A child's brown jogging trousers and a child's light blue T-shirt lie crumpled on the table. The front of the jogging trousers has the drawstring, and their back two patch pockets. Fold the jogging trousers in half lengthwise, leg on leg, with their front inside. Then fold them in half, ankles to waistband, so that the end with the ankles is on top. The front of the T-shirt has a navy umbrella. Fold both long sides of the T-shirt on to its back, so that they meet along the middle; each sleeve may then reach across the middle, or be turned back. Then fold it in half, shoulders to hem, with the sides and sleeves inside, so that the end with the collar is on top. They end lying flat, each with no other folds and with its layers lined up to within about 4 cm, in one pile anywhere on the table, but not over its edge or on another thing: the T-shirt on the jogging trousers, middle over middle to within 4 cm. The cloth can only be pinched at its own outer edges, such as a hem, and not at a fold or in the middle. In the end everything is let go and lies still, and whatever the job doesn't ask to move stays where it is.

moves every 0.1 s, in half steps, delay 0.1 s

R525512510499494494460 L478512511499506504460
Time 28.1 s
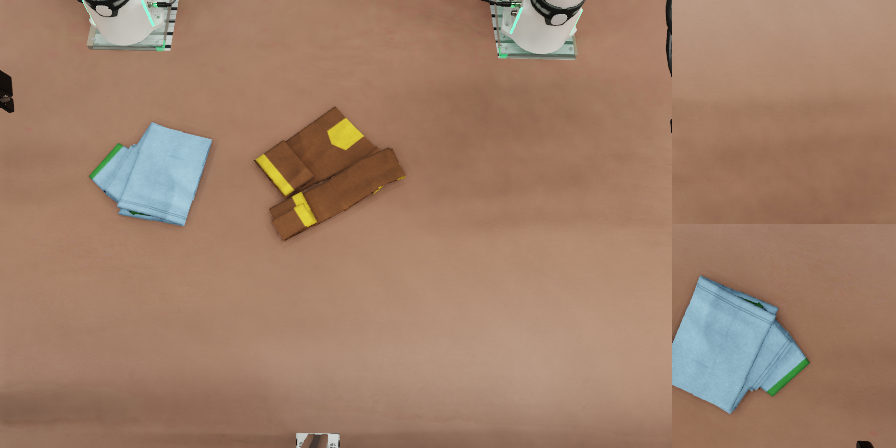C571 R378650343497599514402500480088e369594450 L621642333498599511400498501089e628596439

R551526522498488486460 L454524521497514508460
R574536532497482479460 L432534532496520512460
R563530535497484481466 L438528534496518512464
R564526543495484481482 L436528544494520513480
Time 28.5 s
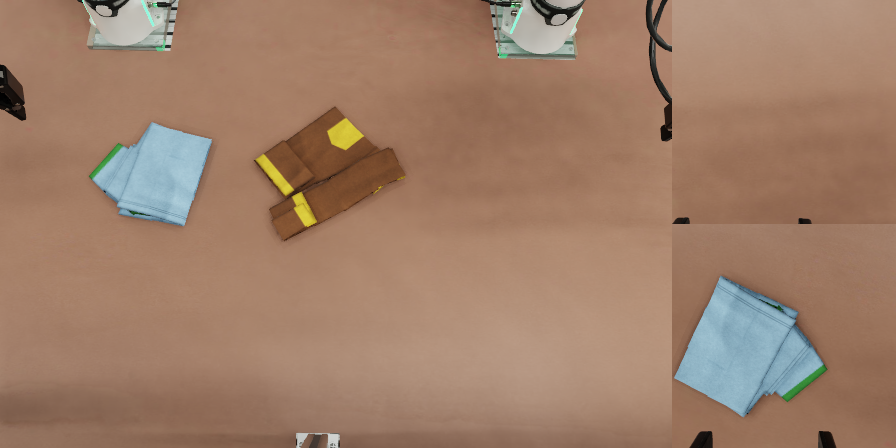C571 R385654344502599514403505475051e369593451 L616646333496599511400496506052e628596441

R569524548493482479491 L435526548494520513488
R579528553494480475500 L429532553493522515500
R563522547495484479500 L444524548494518513500
R563524549495484479500 L439528549494520513500
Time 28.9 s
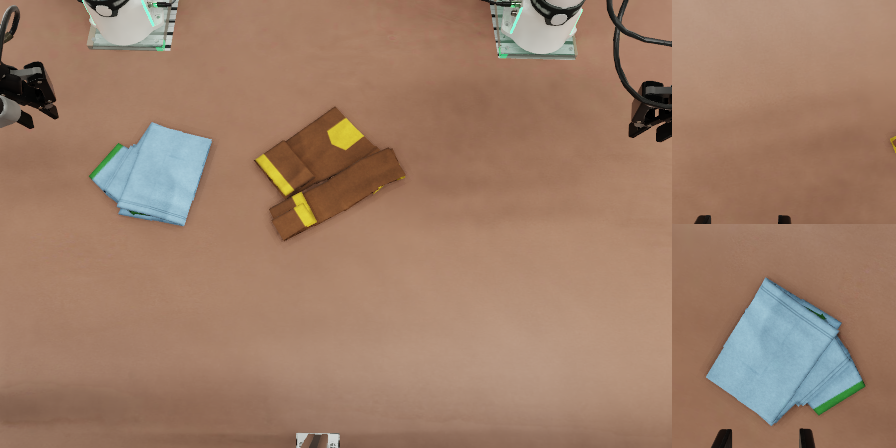C571 R395659348509599514406513467037e369592456 L607650337492599510402491516037e627594446

R567526547494482477500 L437528549493520515500
R577530549494480475500 L427534551493522517500
R562522542493484481500 L442526543494518513500
R564524545493484481500 L440526545494518513500
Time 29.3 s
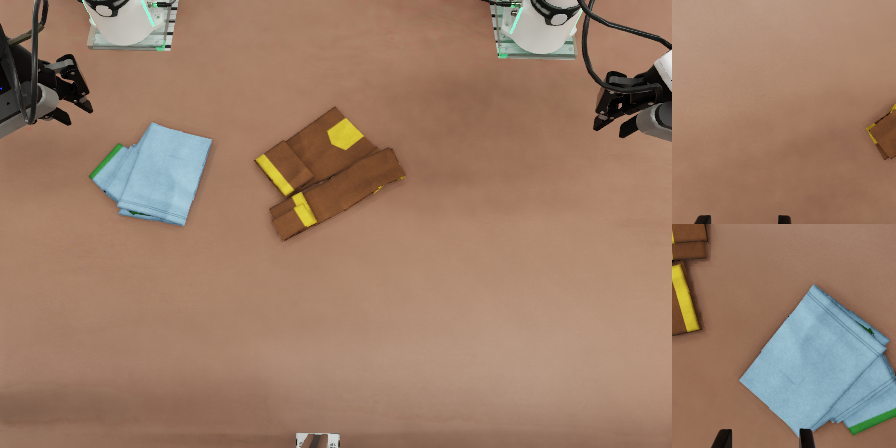C571 R405664353517597514411522459037e369591460 L598655342488599509404486525037e626593452

R570524546491484478500 L438526547494520513500
R577528549492482474500 L427530549491522517500
R560520544491486478500 L443524541494518513500
R560520544491486478500 L442526543494518513500
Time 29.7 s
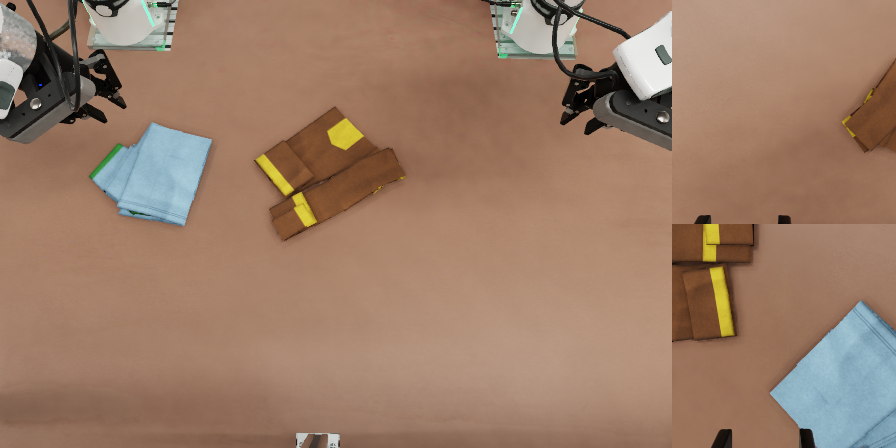C571 R415669357525596514417529452037e369591463 L589660346484598509408482535037e625592456

R566522545489484478500 L438526545493520515500
R575526549488482474500 L430530547491522517500
R560518542489486480500 L443524541494518513500
R562520544489486480500 L442524543494518513500
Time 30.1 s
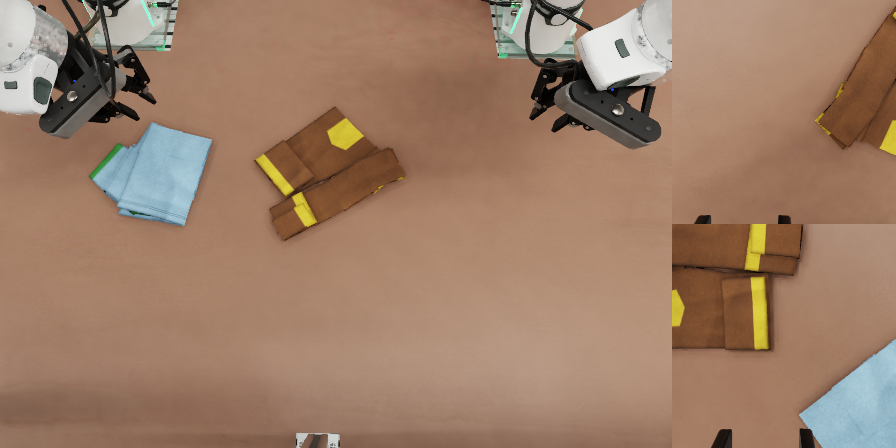C571 R425674362533593514425535444037e368591466 L580665350479597509413477543037e624591459

R566520545489486478500 L438524545493520515500
R575524549488484474500 L430528545491522517500
R558518542491486480500 L445522540492518513500
R558518542489486480500 L445522542492518513500
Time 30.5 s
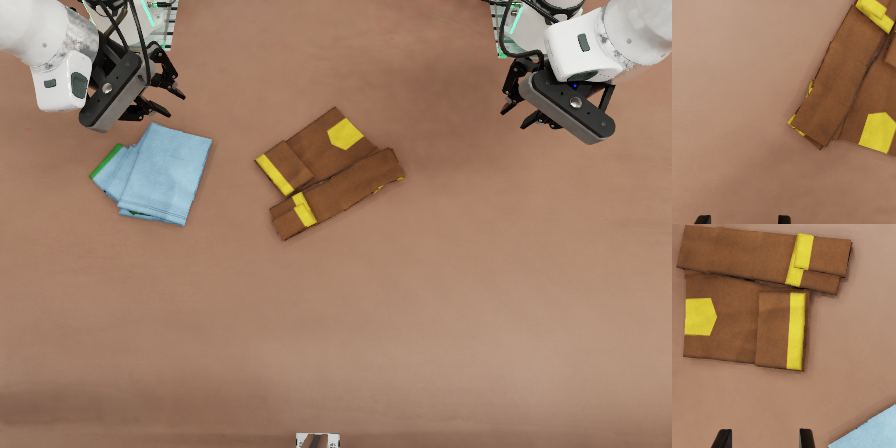C571 R435679367541590513433540437037e368590467 L570670355475596509419474552037e624591462

R564518543489486478500 L440522543493520515500
R574522544488484474500 L432526546493522517500
R556516540489488480500 L445520540494516513500
R532506527492492487500 L443522541494518513500
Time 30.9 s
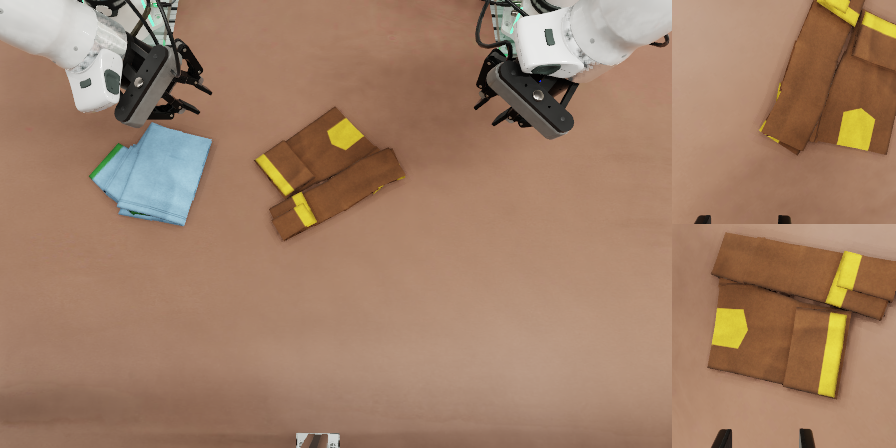C571 R445684371548587514442543431037e369590468 L562674359471595510426471560037e623591463

R514494516495498491500 L438524543493520515500
R505484509495500493500 L434526544491522517500
R503482507495500493500 L448520536494516513500
R501484508495500493500 L454516533494514513500
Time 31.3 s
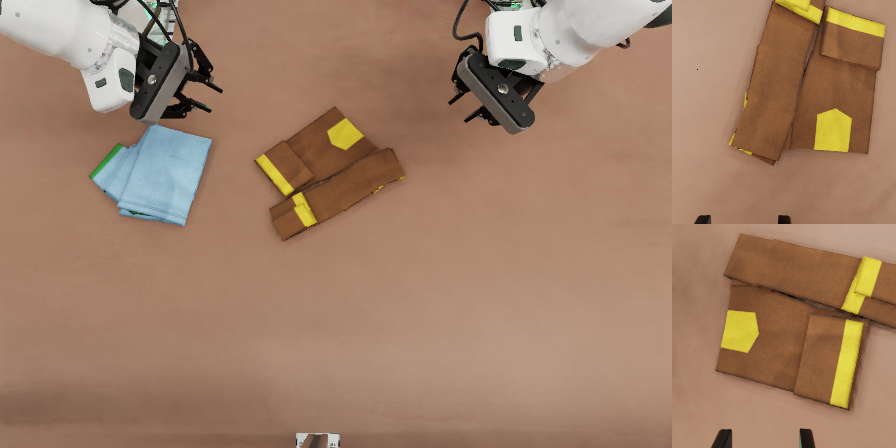C571 R448686373550586514444544429037e369590468 L552679364467594511433468568037e623591463

R501484508497500493500 L461512528494512511500
R499486508 L464510525494512511500
R499490508 L466508523496510510500
R497496504 L470506522496508510500
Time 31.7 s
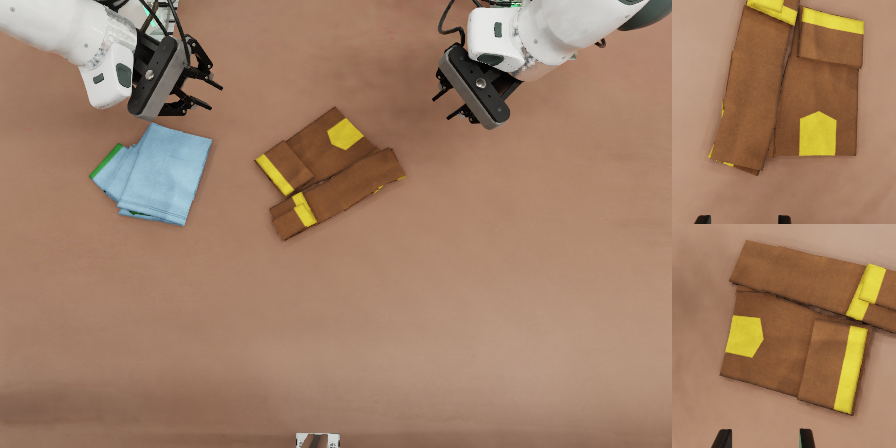C571 R448684374552585513446544429037e368590469 L547682367464593512439467572037e622591464

L473506518496508510500
L475506514496506510500
R502504498 L477506515496506510500
R504502499 L477504515497506508500
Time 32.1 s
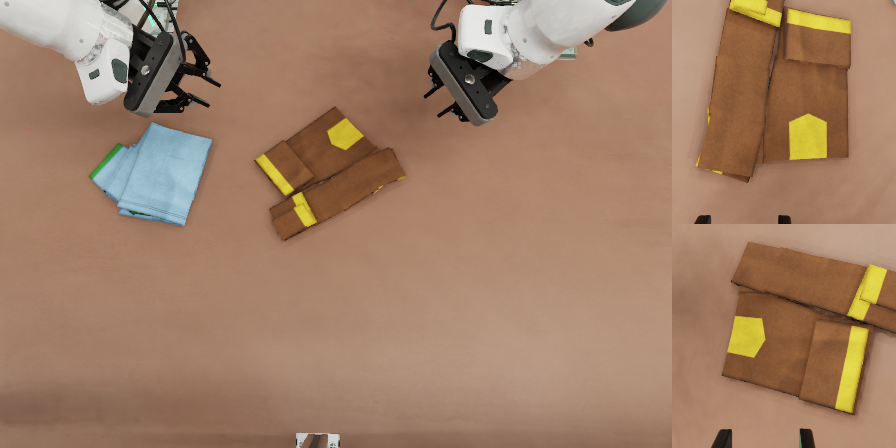C571 R448684374552584512446544429037e368590471 L544683369463592512442467574037e622591464

R505502497 L478504513497506508500
R503502496 L480502511499504508500
R503502496 L485500508499504506500
R501502496 L489498504499502506500
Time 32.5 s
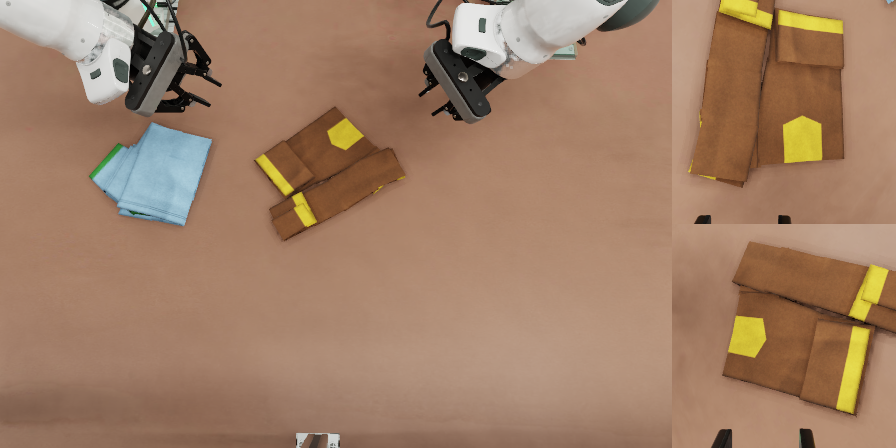C571 R448684375552584512446544428037e367590471 L542684370462592512444467576037e622591464

R501502496 L491498505
R501502496 L491498505
R503502496 L491498505
R503502496 L493498503
R503502496 L495498503
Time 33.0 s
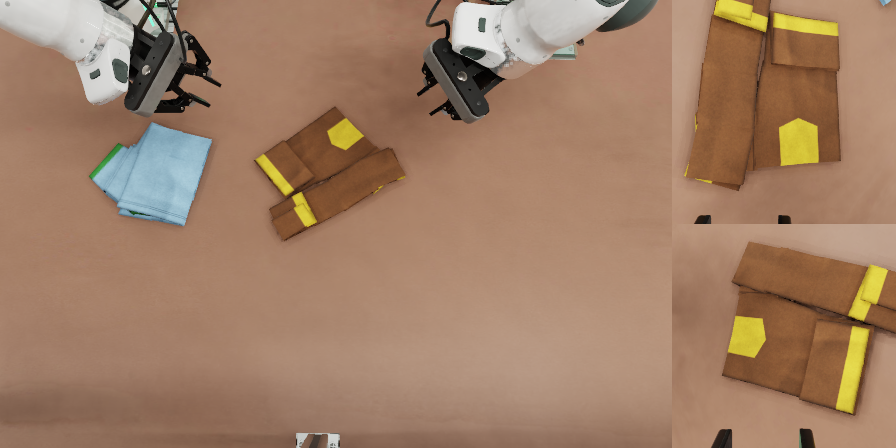C571 R448684374552584512446544428037e367590471 L541684370461591513445466576037e622591464

R503502496
hold
R503500496
R503498496
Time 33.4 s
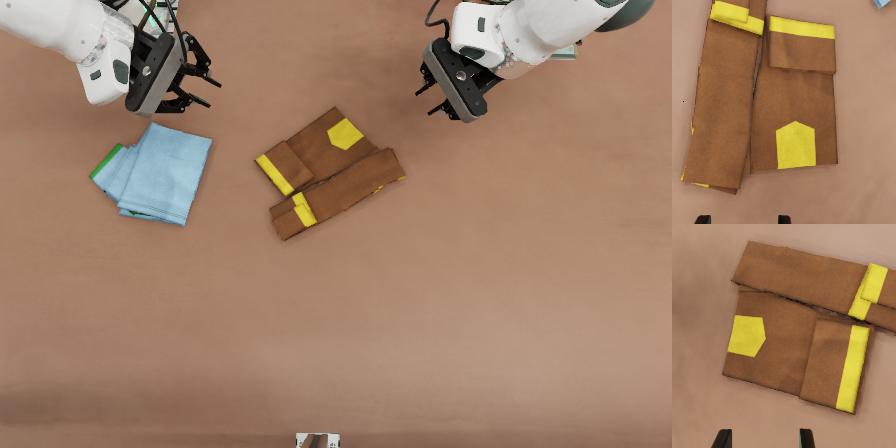C571 R448684374552584513446544429037e368590471 L540684371460591512445465576037e622591464

R503498496
hold
hold
hold
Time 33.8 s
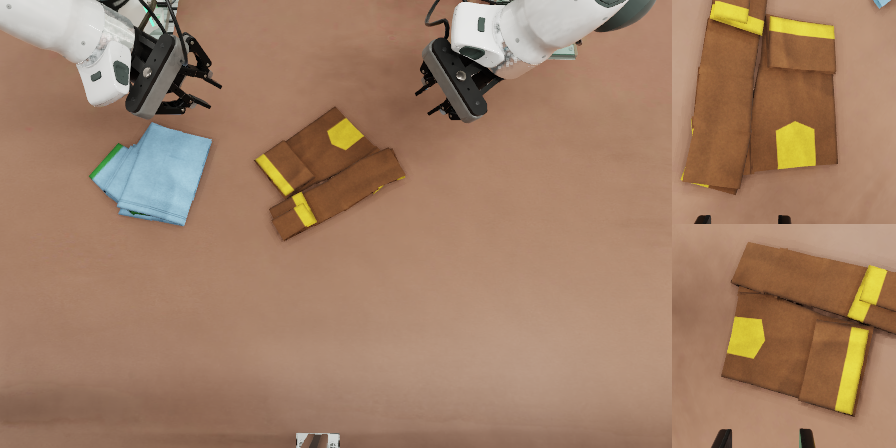C571 R448684374552584512446544429037e368590470 L540684371460591512445465576037e622591464

hold
hold
hold
hold
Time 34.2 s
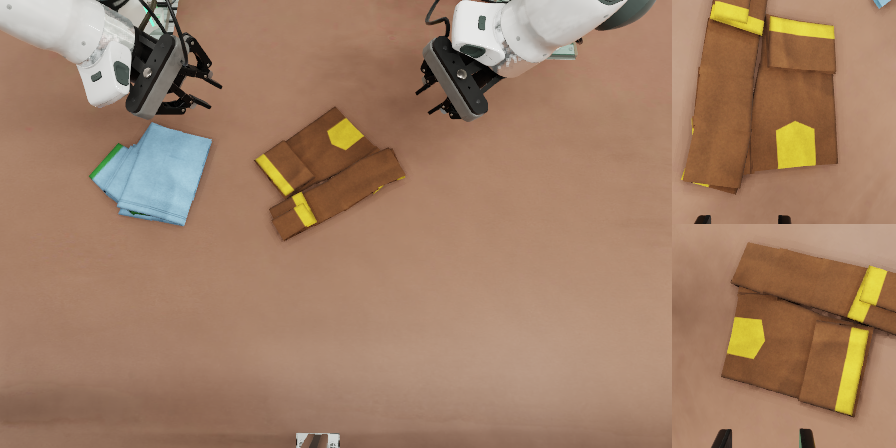C571 R448684374552584513446544429037e368590470 L541684371460591512445466576037e622591465

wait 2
R496488485494494497500 L482522511499500496500
R491478468491486494500 L464542523497500491500
R487470453485480492500 L448560532496500487500
R485468445485478490500 L441570537497498483500
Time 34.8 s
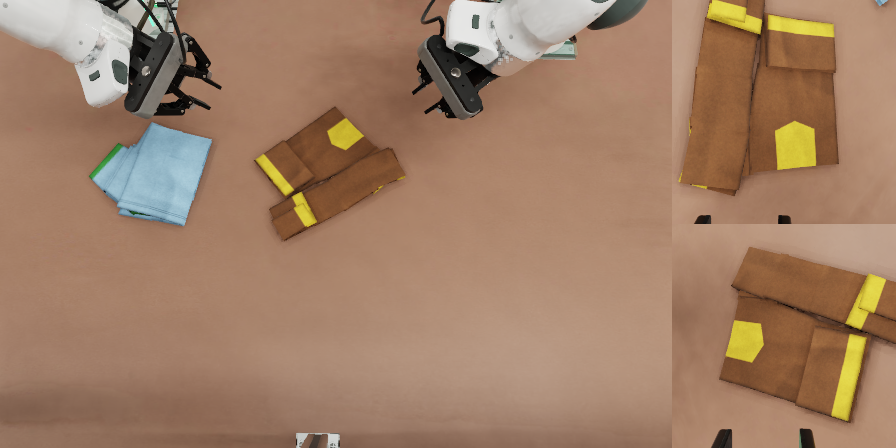C571 R448682372553584511448542426037e368590469 L538686373461591511446467577037e621591465

R483468443486476488500 L440576535497498481500
R485468445488474488500 L445578530497498479500
R485468443486474488500 L446580524497498479500
R485468443486474488500 L444580521497500479500
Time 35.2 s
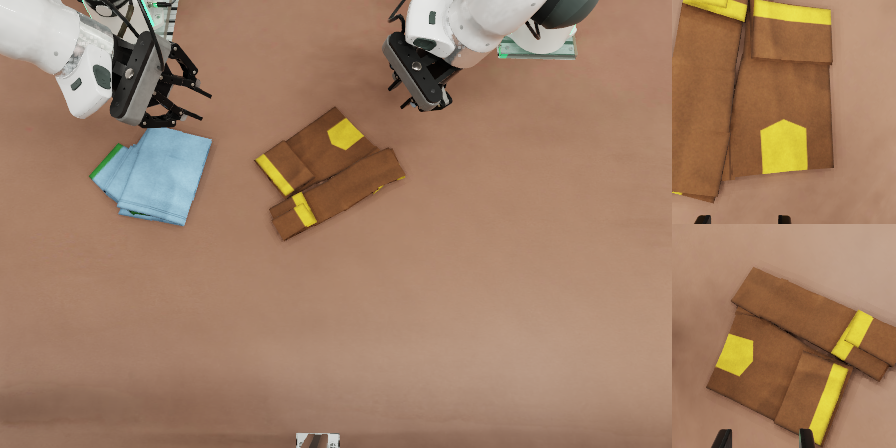C571 R446677363556582510459538417037e369591466 L529696381466594509444472578037e619592464

R485468443486476488500 L442578521497500481500
R483466445486476488500 L438578522495500481500
R483466445484476487500 L435578524495500481500
R483466445484476487500 L435576524495498481500
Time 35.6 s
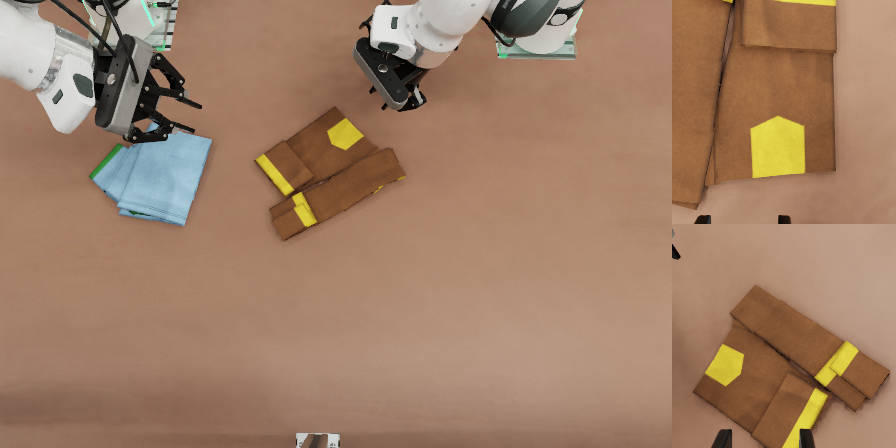C571 R444673355560579509471533410037e370591460 L522706386474596508442478578037e615593459

R486476461489482490500 L431576523497498483500
R489486478495488495500 L428574521497498483500
R493492491498492498500 L424574518497500483500
R496496499 L422574518497500483500
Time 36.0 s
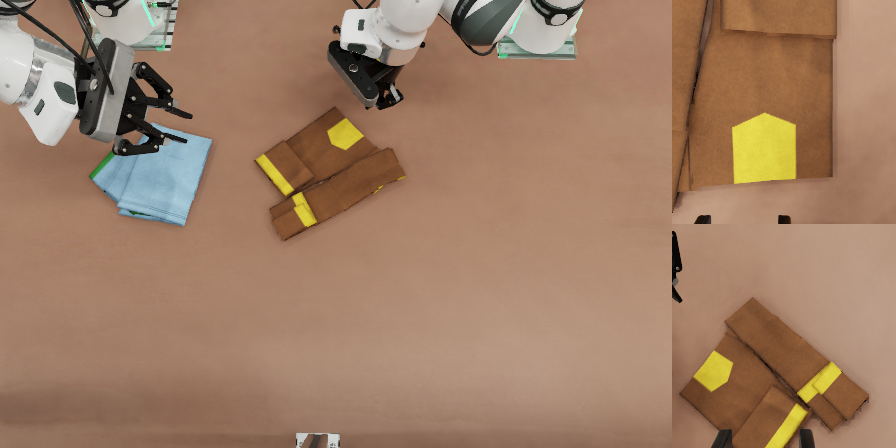C571 R443670349562578509479528406037e371592457 L515716393482598505440485578037e610595452

R493496503 L418576519496500485500
R493496503 L418576519496498485500
R493496503 L420578517496498485500
R494498501 L422582516495498483500
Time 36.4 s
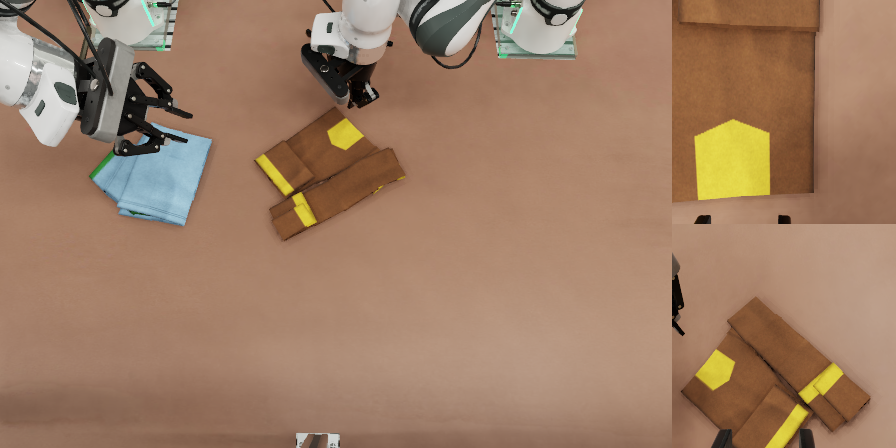C571 R443669349563577510481528406037e371592456 L506726399489599504439490579037e603599444

L425582512495498483500
L429588511495498483500
L436592508495498483500
L449580500494498485500
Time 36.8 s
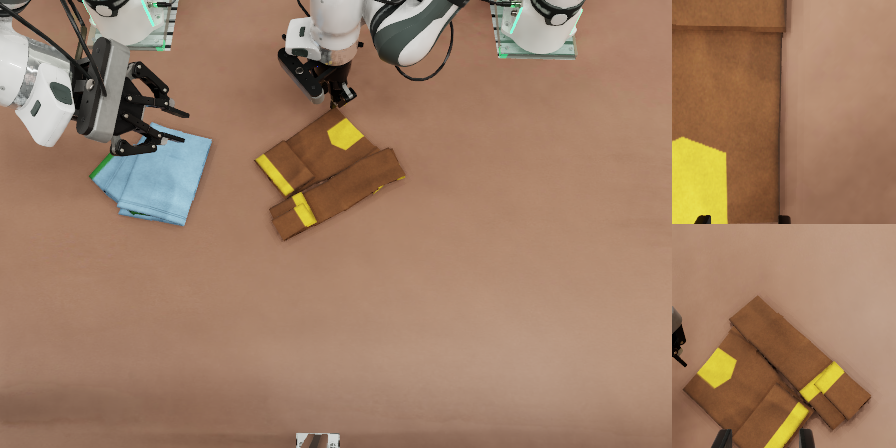C571 R442669349563577511481528406037e371592456 L497736405494600502439495579037e594605438

L463578492496498489500
L474572484495498491500
L481566481495498493500
L483550479493498495500
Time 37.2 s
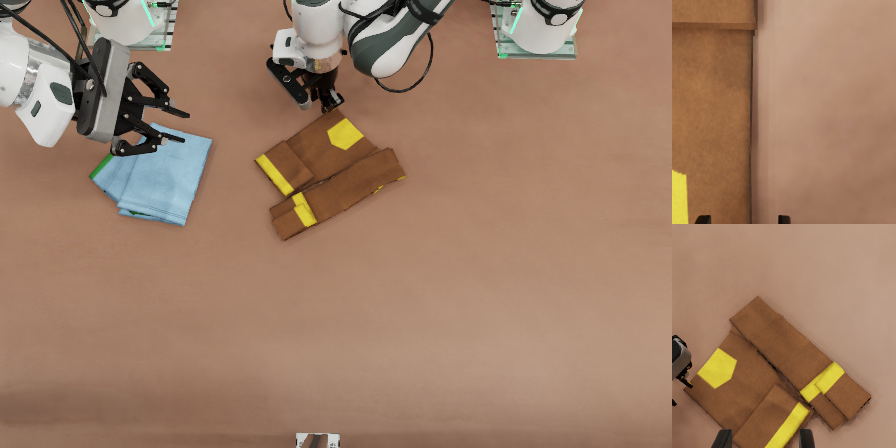C571 R442669349563577511481528406037e371592456 L493746407498600503439496579037e587611434

L483546481492500497500
L483542481492500497500
L485542481492500497500
L485542481492498497500
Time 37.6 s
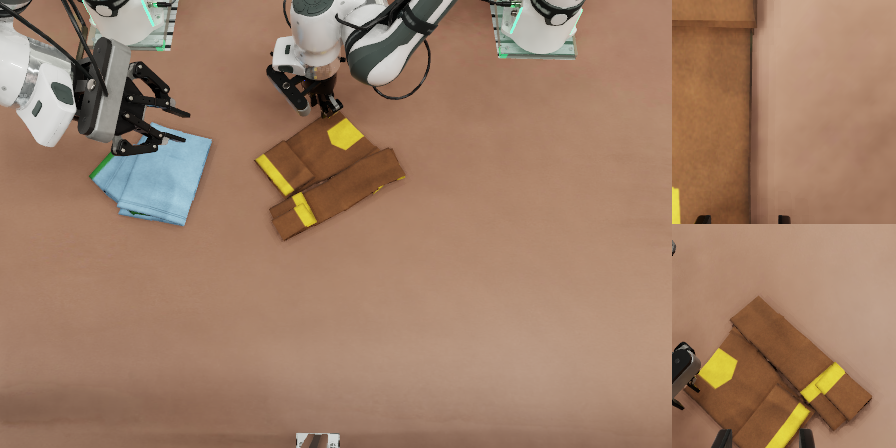C571 R442669349563577511481528406037e371592456 L492750407499600503439497579037e585614433

L487542482494498497500
L486542484494498497500
L487542482494498497500
L487538482492500497500
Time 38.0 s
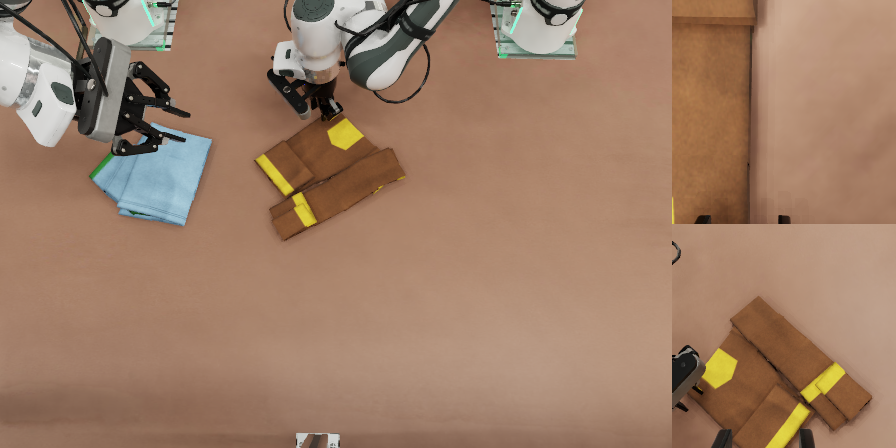C571 R442669349563577511481528406037e371592456 L492753407499600503439497579037e584615432

L484532483492500497500
L484526483492500497500
L484522483494498497500
L486520484494498497500
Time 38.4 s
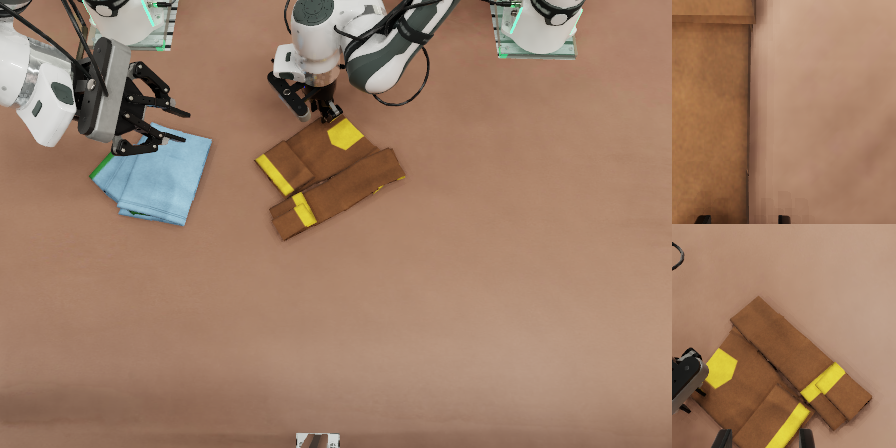C571 R442669349563577511481528406037e371592456 L492755407499600503439497579037e583617431

L489520482494498497500
L490520486494500497500
L493516491
L496508497
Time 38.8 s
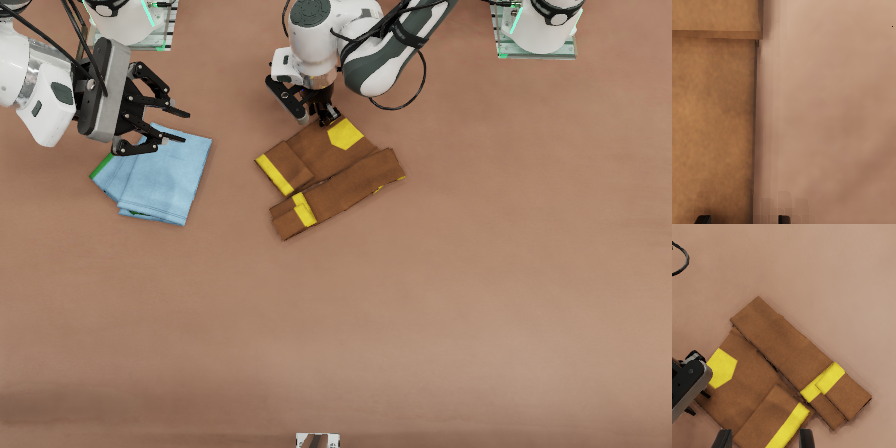C571 R442669349563577511481528406037e371592456 L491757405499600501438499579037e582618430

L498502500
hold
hold
hold
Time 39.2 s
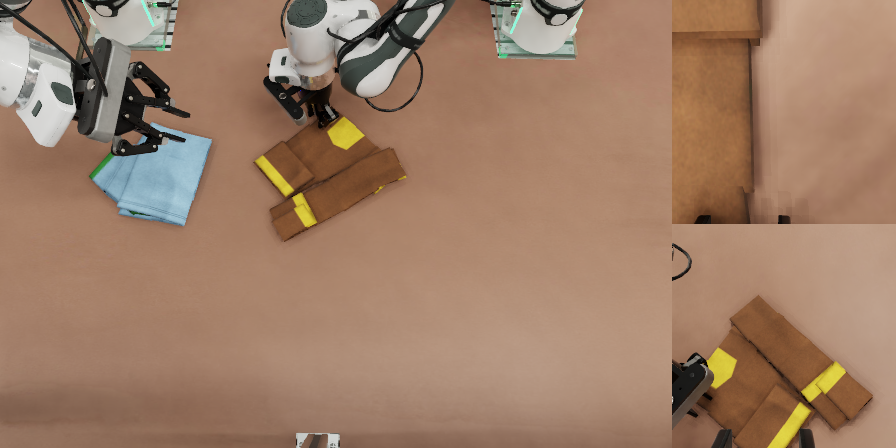C571 R442669349563577511481528406037e371592456 L490757404500600500438500579037e581619430

L505502497500500500464
L507502493500500500464
L507502493500500500464
L506504503502500500479
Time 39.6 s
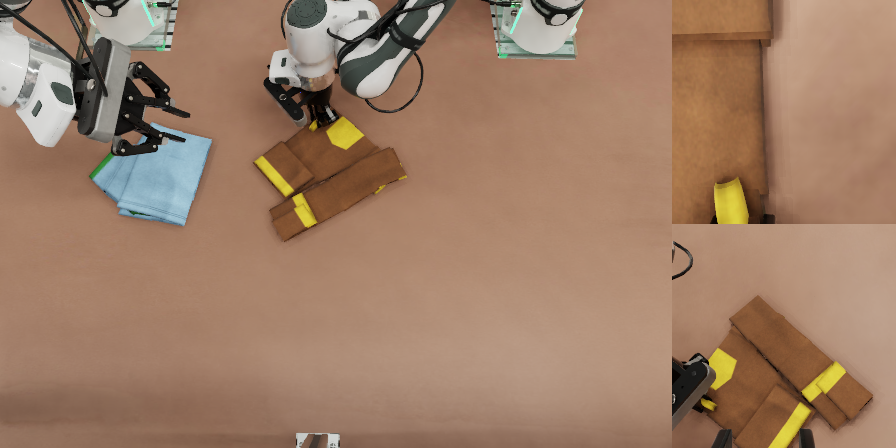C571 R442669349563577511481528406037e371592456 L491757403500600499438501579017e581619430

L504506503502500500488
L504504503502500500488
L504504503502500500488
L504504503
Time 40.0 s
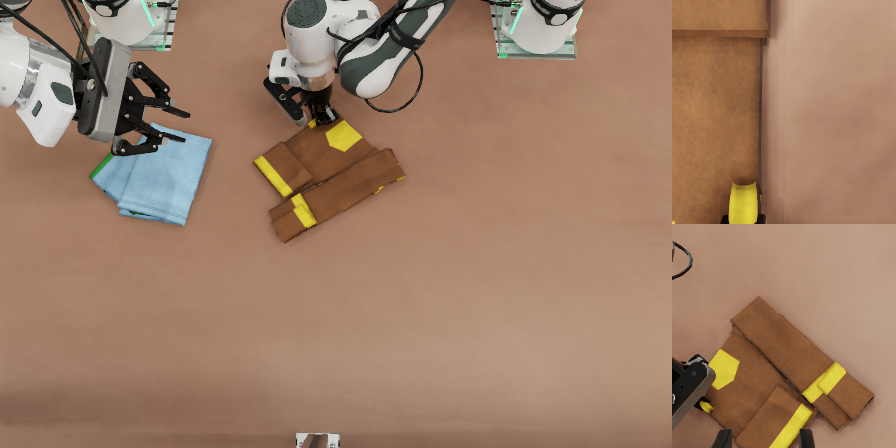C571 R442669349563577511481528406037e371592456 L491757403501600499438501579012e582619430

L504504503
L504504503
L504504503
L504504503
L504504503
L504504503
L504504503
L504478499511500508490
L505452495518500513490
L510426487531500523490
L515406482538500530490
L526384476541502535490
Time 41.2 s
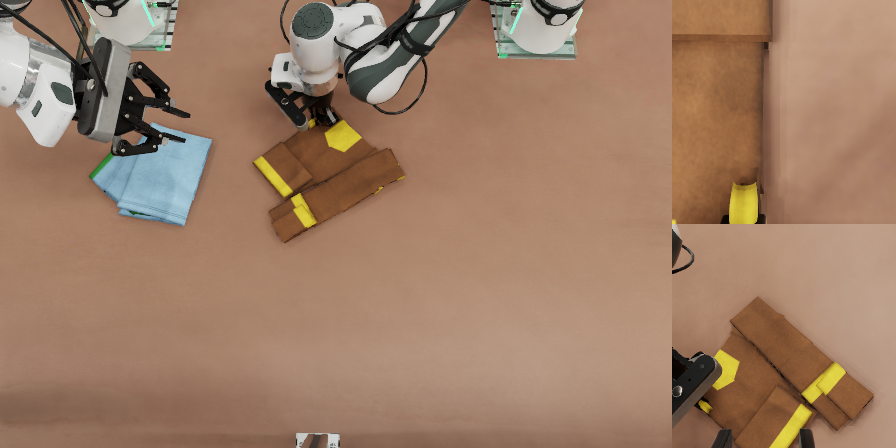C571 R442669349563577511481528406037e371592456 L490754402495599509438490578012e585618427

L536372475539502535490
L546366479539502535490
L549364484539502533490
L554364482536504530490
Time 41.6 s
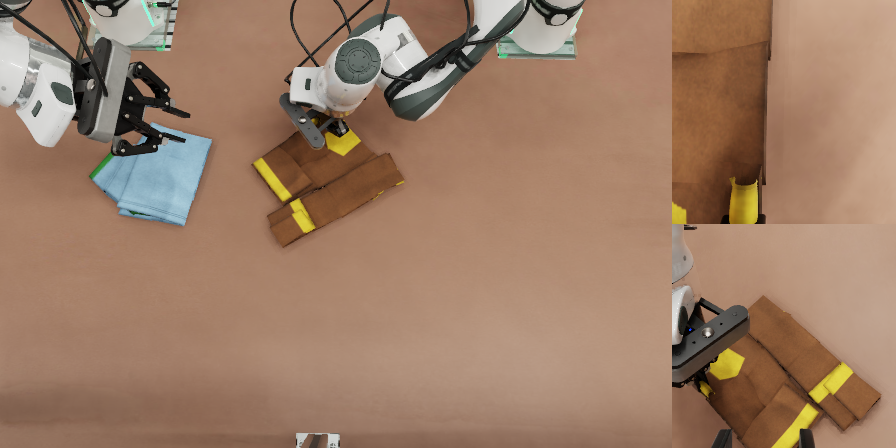C571 R442669349563577511481528406037e371592456 L493739395477593530441462572012e599615420

L556366477534504528490
L555368470532504527490
L553366462532504527490
L552370454530504527490
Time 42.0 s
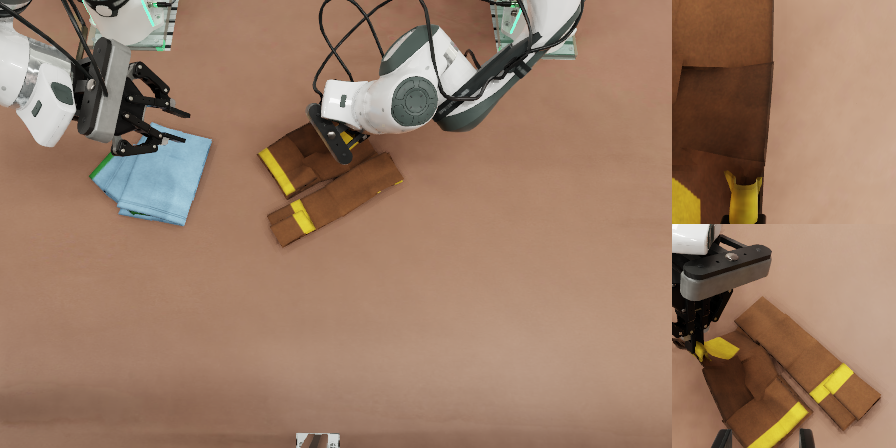C571 R442669349563577511481528406037e371592456 L501723388465582546448442563012e611612417

L553376446528504527490
L549396445524502526490
L545416445520502524490
L534434455519502521490
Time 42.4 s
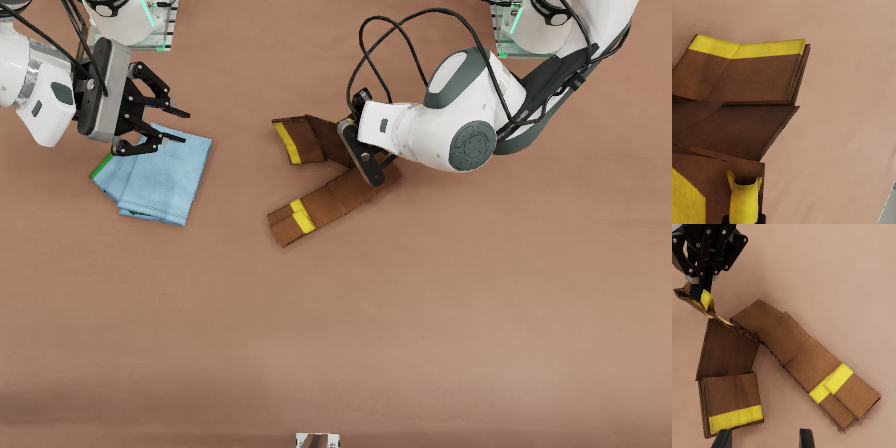C571 R442669349563577511481528406037e371592456 L512709377458572555453431555012e619612415

L532452453519504521490
L531464448519504521490
L531470448517504519490
L534482443513502518490
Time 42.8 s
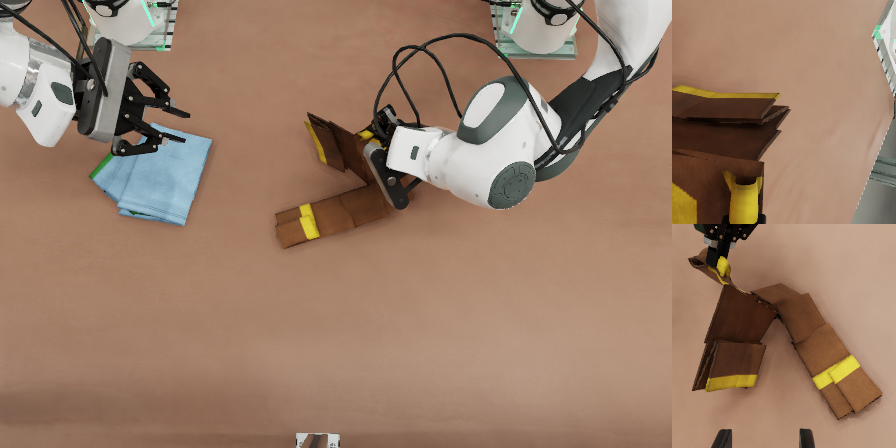C571 R442669349563577511481528406037e371592456 L520706368454565560458424549012e624615411

L538490439512504516490
L538496443508504513490
L540504444506506511490
L542514442504506511490
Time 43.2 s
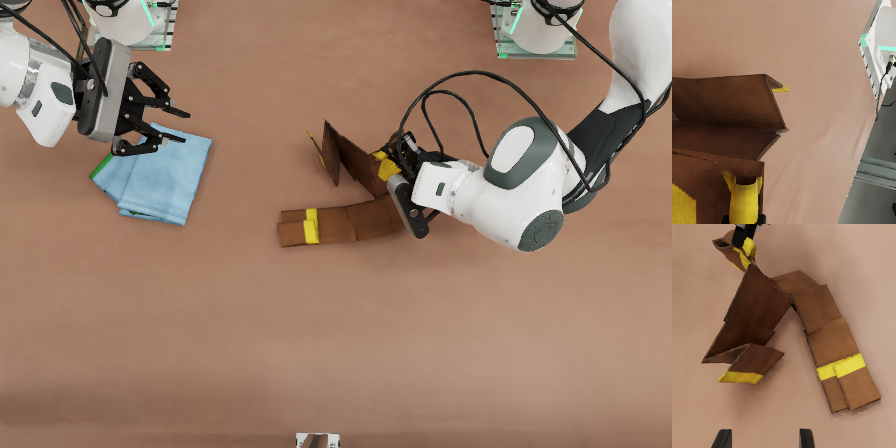C571 R442669349563577511481528406037e371592456 L526708358449559563461419544012e627623404

L539514448505506509490
L539522446503506509490
L539528446503508509490
L535526449501508508490
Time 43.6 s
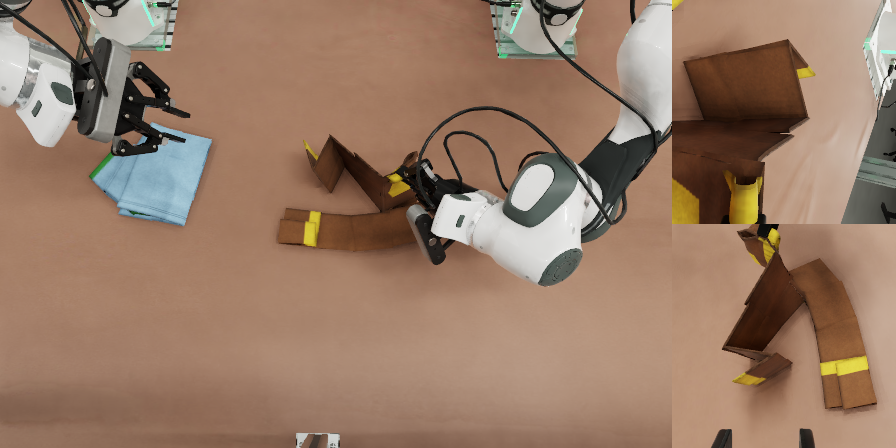C571 R442669349563577511481528406037e371592456 L534714350448556564462417541012e629631399

L533532449501508508490
L531538448499508508490
L526536452499508506490
L524542451497508506490
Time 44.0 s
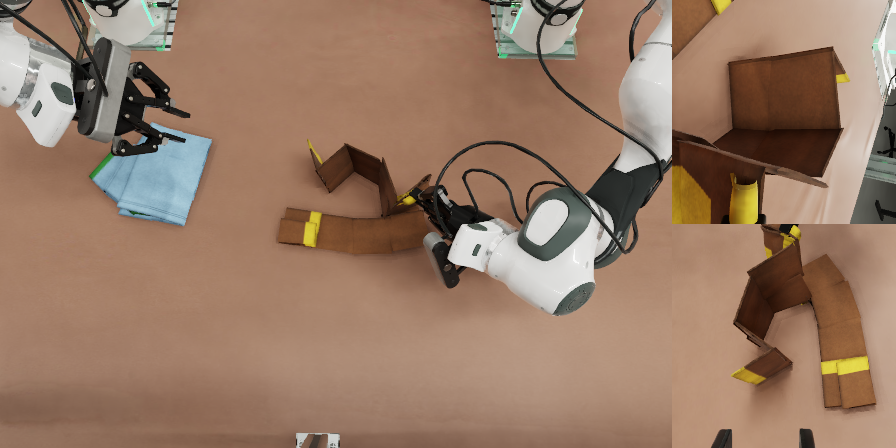C571 R442669349563577511481528406037e371592456 L541722342447553566464415539012e630641394

L524546451497508504490
L521546455495508503490
L522552453493506503490
L522552453492506501490
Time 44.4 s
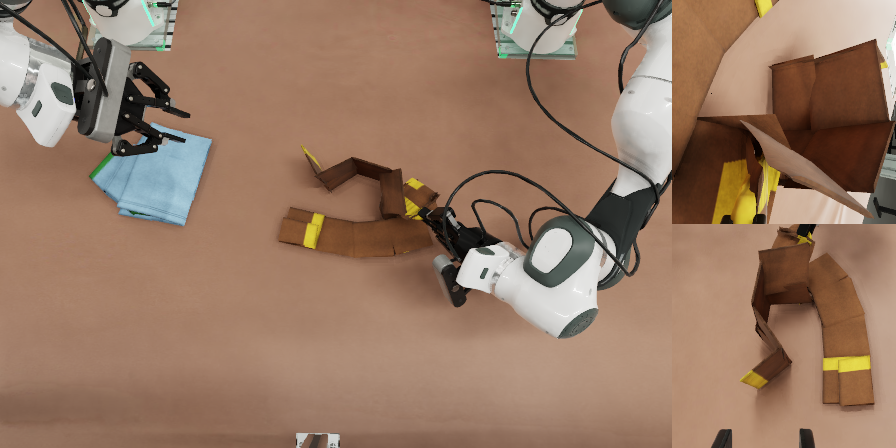C571 R442669349563577511481528406037e371592456 L546732336447552566464415539012e628652390

L521546457492506501490
L511526467492508501490
L509522471490508500490
L510524473486508498490
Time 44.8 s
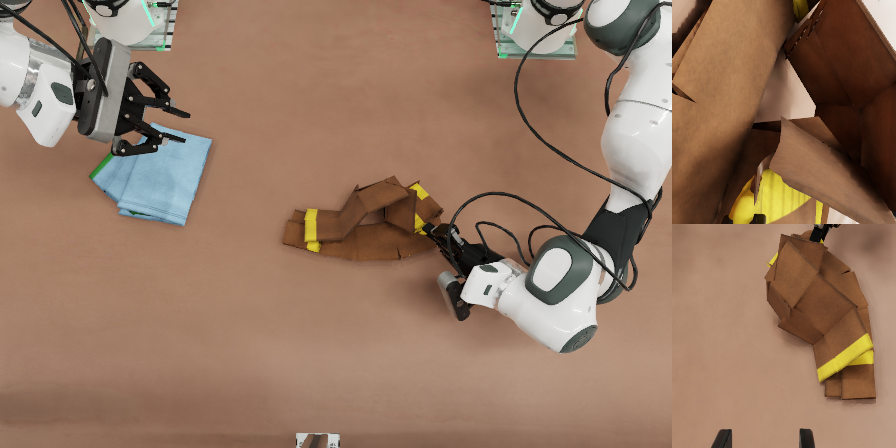C571 R442669349563577511481528406037e371592456 L549741331446552567465414538012e626662388

L513528472485508495490
L516530474483506493490
L518530477483506491490
L520530477483506491490
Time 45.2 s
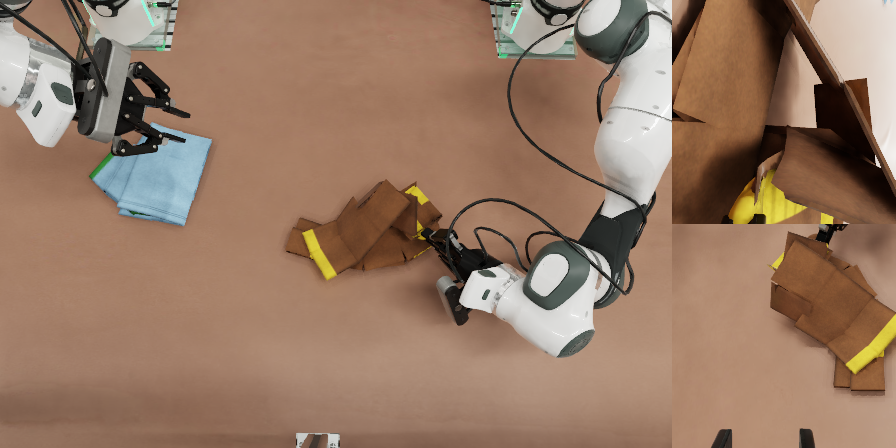C571 R442669349563577511481528406037e371592456 L548743330446552566465415539012e624666388

L520530475483506491490
L519530473483506493490
L519532473483506493490
L516530474483506493490
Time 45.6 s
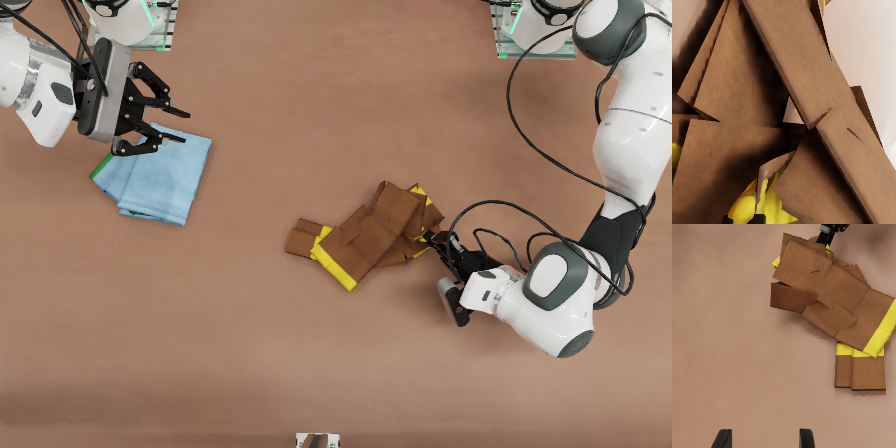C571 R442669349563577511481528406037e371592456 L550746329447554565464416540012e624667388

L514526476485506493490
L514520478485506493490
L511518480485506493490
L513516482485508493490
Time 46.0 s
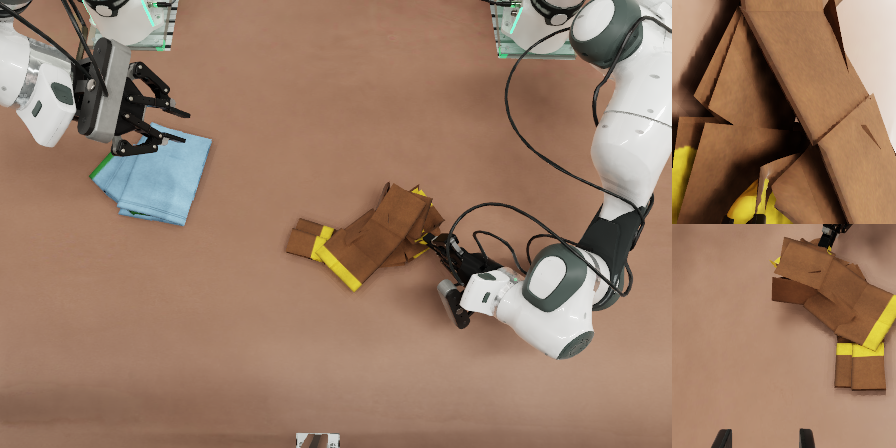C571 R442669349563577511481528406037e371592456 L550747328447555565463416541012e623669388

L513514482487508494490
L513514482487506494490
L513514482487506494490
L515514484487506494490
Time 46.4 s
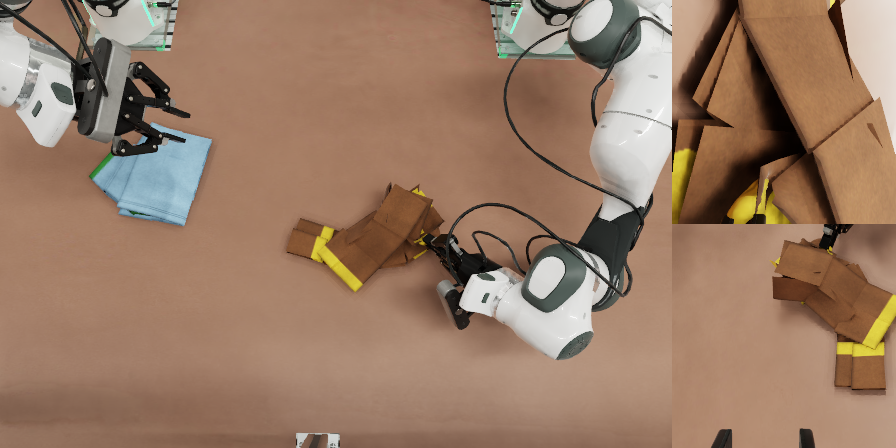C571 R442669349563577511481528406037e371592456 L550747328447555565463417541012e623669388

L515514484487506494490
L515514484487506494490
L513512484487506494490
L513512484487506494490
L513512484487506494490
L513512484487506494490
L513512484487506494490
L513512484487506494490
L513512484486506496490
L513512484486506496490
L513512484486506496490
L503472492480506489490
L492432499474506484490
L487400506471504467490
